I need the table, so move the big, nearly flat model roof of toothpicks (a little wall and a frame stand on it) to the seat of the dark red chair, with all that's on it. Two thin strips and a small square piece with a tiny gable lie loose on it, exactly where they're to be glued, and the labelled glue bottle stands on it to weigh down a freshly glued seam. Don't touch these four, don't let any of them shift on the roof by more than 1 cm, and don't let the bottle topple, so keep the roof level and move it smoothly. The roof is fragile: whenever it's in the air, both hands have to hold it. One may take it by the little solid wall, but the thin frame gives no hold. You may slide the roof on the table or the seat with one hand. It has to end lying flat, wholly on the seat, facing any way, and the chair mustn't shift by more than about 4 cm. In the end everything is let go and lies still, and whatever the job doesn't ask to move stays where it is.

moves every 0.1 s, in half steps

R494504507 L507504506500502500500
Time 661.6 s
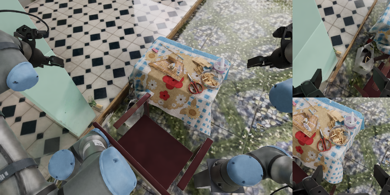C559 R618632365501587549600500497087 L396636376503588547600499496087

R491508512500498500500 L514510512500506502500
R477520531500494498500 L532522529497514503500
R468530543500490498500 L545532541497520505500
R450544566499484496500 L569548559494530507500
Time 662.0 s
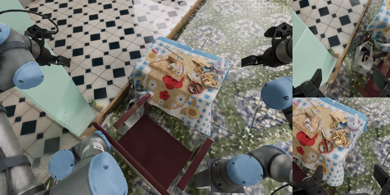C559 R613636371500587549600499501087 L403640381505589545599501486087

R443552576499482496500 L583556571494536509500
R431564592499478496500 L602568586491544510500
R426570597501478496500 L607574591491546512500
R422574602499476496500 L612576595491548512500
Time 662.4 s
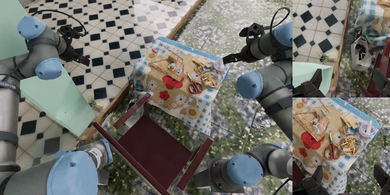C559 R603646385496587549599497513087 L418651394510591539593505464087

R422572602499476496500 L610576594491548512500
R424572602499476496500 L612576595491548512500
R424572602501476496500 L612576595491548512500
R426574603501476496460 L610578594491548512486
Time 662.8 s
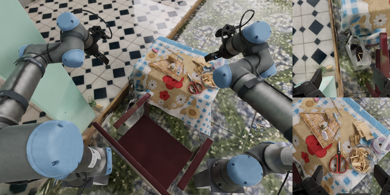C559 R589659404492587548596494528087 L438665411514595529577508437087

R426574603501476496460 L610578594491548512486
R426574603499476496460 L610580594493548513488
R426576603500476494460 L610580594493548513500
R429578601500478494475 L609582592491548512500
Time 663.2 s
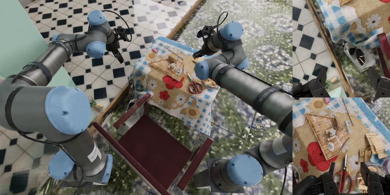C559 R574675425487588546590491543041 L461682431514597519551509414073

R429578601501478496485 L610582592491548512500
R431580600501476496500 L609584590491548512500
R432582602501476496500 L609586590491548512500
R437584600499476496500 L606588587491548512500
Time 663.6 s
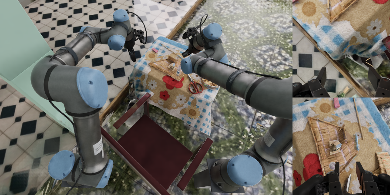C559 R562690443483588544582488556031 L480697447510599509522507403074

R438584598499478496500 L606588585491546510500
R446580589499478496500 L597584574491542510500
R454578583501480496500 L588580568491540510500
R464568567500484498500 L573572554494532509500
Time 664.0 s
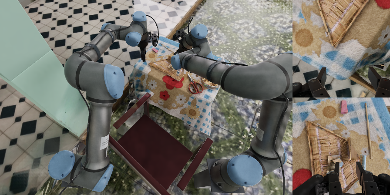C559 R552704459479589541573486567031 L497712461505600501496502400074

R472562559500488498500 L562566547495526505500
R482550545500494498500 L548554531497512503500
R486544538 L539546526500506502500
R494530523 L526532513
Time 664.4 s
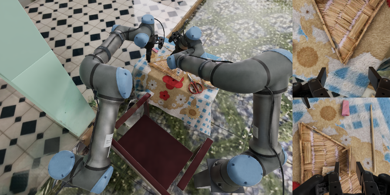C559 R549713467479589540571486569031 L506722467503600499487500401074

R496520515 L516524510
R500508506 L507510504
R501502504 L503504503
hold
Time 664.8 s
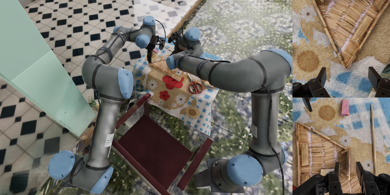C559 R549715468479589540571485569031 L507724467503600500487500401074

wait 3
R501508502 L506506500
R503516505 L509510496
R499532512 L511526497
R496540517500502500500 L507538496
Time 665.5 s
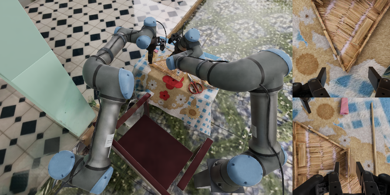C559 R549719470479589540571485569031 L509726467503600500487500401074

R493544521 L505544497
R493538519 L503540497
R492530515 L502532499
R493524511 L500528498
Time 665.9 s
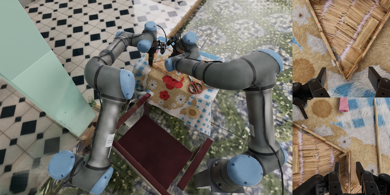C559 R548725473479589540571486569031 L509732467503600500487500401074

R494516507 L500520500
R495510505 L500514500
R497504503500500500468 L500508500
R498502501500500500468
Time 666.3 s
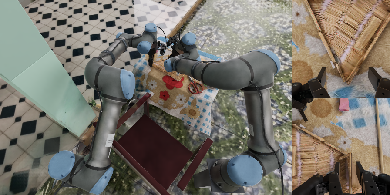C559 R547727474479589540571486569023 L509734467503600500487500401074

R498498500501500502469
R500496500505500505484
R500494500504500507490
R500492500504500507490
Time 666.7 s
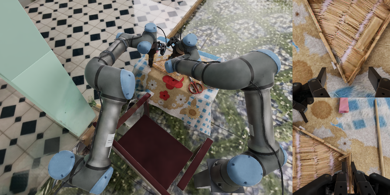C559 R547727474477588542571486569009 L509735467503600500487500401074

R500492498503500505490 L500502500500500500460
R500494498 L500502500500500500460
R500496500 L500502500500500500460
R500496500 L500500500500500500460
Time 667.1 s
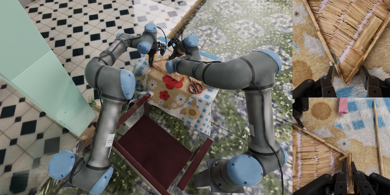C559 R547727474475587543572487568009 L509735467503600500487500401048

R498496500 L500500500500500500460
R498496500 L500500500500500500460
R498496500 L500500500500500500460
R498496500
R498496500
R498498500
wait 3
R498490500 L500490500
R498480500 L500482500
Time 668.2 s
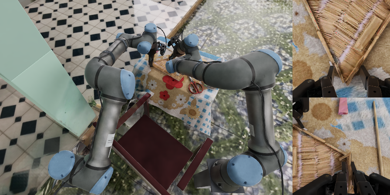C559 R547725473475587543572487568009 L509735467503600500487500401047

R498458500 L500460500
R500444502 L500438502
R500448502 L500440502
R500462502 L500456502
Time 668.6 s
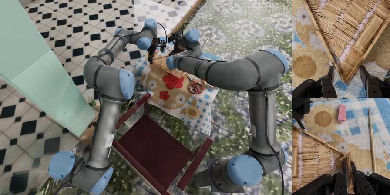C559 R547718473475587543572487568009 L509728467503600499487500401047

R500482500 L500476502
R500492502 L500484502
L500490502
L500492502
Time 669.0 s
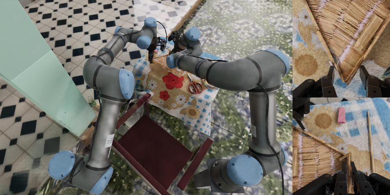C559 R547715473475587543572487568009 L509725467503600499487500401046

L500494500
L502494500
L502494500
L501494502
L502496500
L502496500
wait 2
R500502494 L501498496
R499502489 L498498491
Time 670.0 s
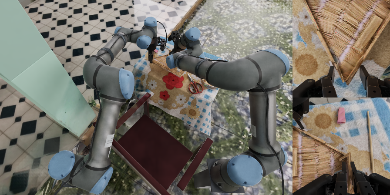C559 R547715474475587543572487568009 L509725467503600499487500401046

R495502478 L497496481
R495498472500502500490 L494494476500502498490
R493498457500504500490 L493494463500504498490
R491498446500506500490 L491494454500506498490
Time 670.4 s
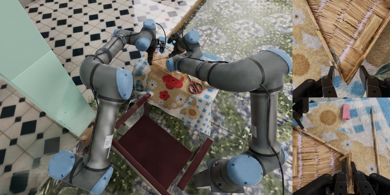C559 R546716469475587543572487568009 L508725462503600499486500401046

R488496433500506500490 L488494443500508500490
R488496425500508500490 L488494435500508500490
R486496410500510500490 L484494424502510500490
R485498399500512500490 L483496415502510500490
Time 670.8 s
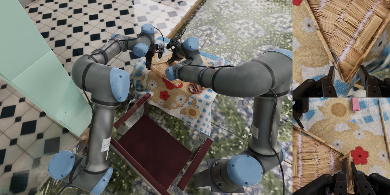C559 R543716453478587544576487563009 L504725448503600499481499402046

R482498384500514500490 L481496404502514500490
R482498378500514500490 L481496398500516500490
R479496365500516500490 L479494387500518500490
R479496358500518500490 L479494381500518500490
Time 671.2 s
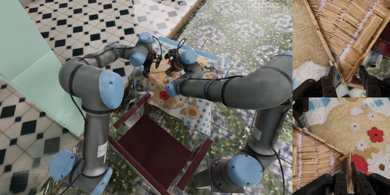C559 R540716433482587546581487557009 L501725432503600498472499404045

R481496350502520500490 L480496377500520498490
R481498350502522500490 L481496380502522499490
R481498349502522500490 L483498380500522500490
R481496349500524500490 L483498380502522500490
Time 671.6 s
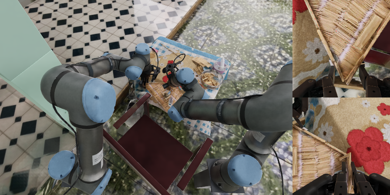C559 R536716402489587548589487544009 L497725407503600498459500409044

R482498353500524500490 L486498385500524500490
R483498357500524500490 L488498387502524500490
R485506366500524500490 L491506397500524500490
R486512370500522500490 L492512401500524500490
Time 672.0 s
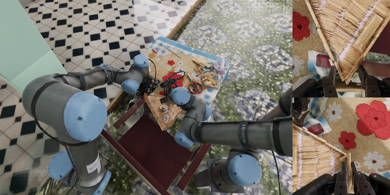C559 R532716376496587549594487530009 L495725387503600498445500416043

R487526381500524500490 L496526412500524500490
R490536388502522500490 L499534415500524500490
R491552397500522500490 L501550424500522500490
R492560403500520500490 L502560428500520500490
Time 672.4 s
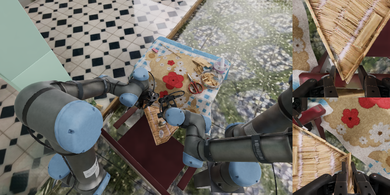C559 R530724356503587549598487517009 L494732372502600497434499425041

R493574416500520500490 L502576436500518500490
R493584422502518500490 L502584443500518500490
R494596434502516500490 L502598451500516500490
R495604439500514498490 L504604453500514500490
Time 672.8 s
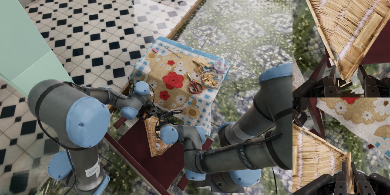C559 R529739342509587549599487506009 L495748362502600497426500433041

R496606451500512498490 L504608462500512500490
R497602456500510500490 L502604468500512500490
R498594468500508500490 L504596478500510498490
R498590475500506500490 L503590482500508498490
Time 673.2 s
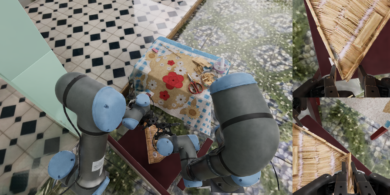C559 R528756334512587549599487500009 L495765357502600497422500437040

R501582488502506499490 L502582490
R502576492 L503578495
R500568498 L502570499502502500490
R500562500 L502564500
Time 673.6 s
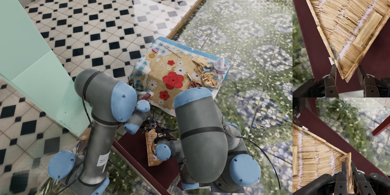C559 R528770332513586549599486497009 L496779355503600498421501439039

R500554502 L500556500
R500548502 L502550500
R500542502 L500542500
R500536502 L500538500
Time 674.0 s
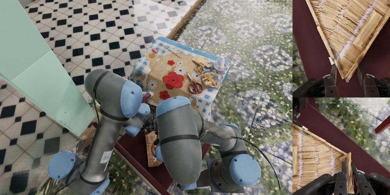C559 R528779332514586549599486497009 L496788355502600498421501439038

R500528502 L500530500
R500522502 L500524500
R500514502 L500516500
R498510501 L500510500
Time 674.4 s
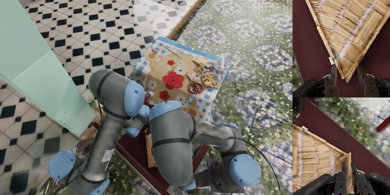C559 R528784332514586549599486497009 L496793355503600498421501439038

R498504501 L500506500
hold
hold
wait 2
R500504502 L500504500
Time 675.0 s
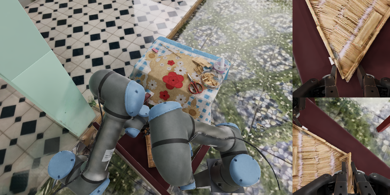C559 R528785332514586549599486497009 L496793355502600498421501439038

R500508502 L500506502498500500490
R500508502498500501490 L500508502
R500506502 L501506502498500501490
R500502502498500501520 L502504500498500501528
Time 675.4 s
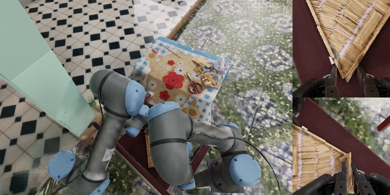C559 R528786332513587548599486497009 L495794356502600497421500439037

R500502502500500500520 L502502500500500502528
R500500502500500500520 L500500500500500500528
R501500502500500500512 L500500500500500500520
L498500500500500500507
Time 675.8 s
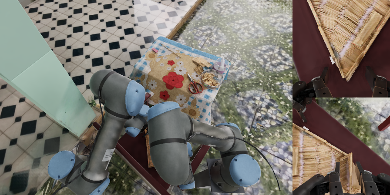C559 R528786333513587548599487497029 L496794356502600497420500439065

hold
hold
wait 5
R500490500 L500492500
R500482500 L500482500
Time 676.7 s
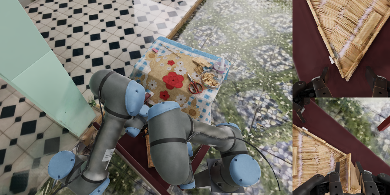C559 R528785333513587548599486498029 L496794355502600497420500439065

R498456500 L502456499495500497500
R498438500 L502436499489500493500
R496406499 L510408492474500479500
R496392499 L514392487460500469500
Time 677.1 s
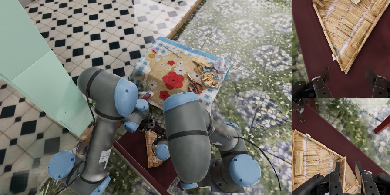C559 R529773333513587548599486498029 L496782354509599487420499439065

R496388499 L516388486456500464500
R498400500 L515396489458500469500
R498428500 L510426494471500478500
R496452499 L507450498479500484500
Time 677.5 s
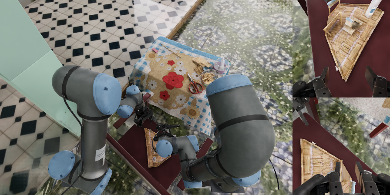C559 R529757333513587548599486498029 L499765352527589464420499439065

R498480500 L502480499492500492500
R496490499 L502490500
hold
hold
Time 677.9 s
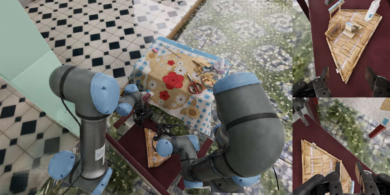C559 R529755333513587548599486498029 L499763352529588462420500439065

hold
hold
hold
hold
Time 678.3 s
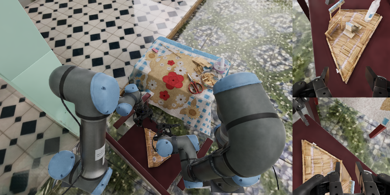C559 R528755333513587548599487497029 L499763352529588462420500439065

hold
hold
hold
hold
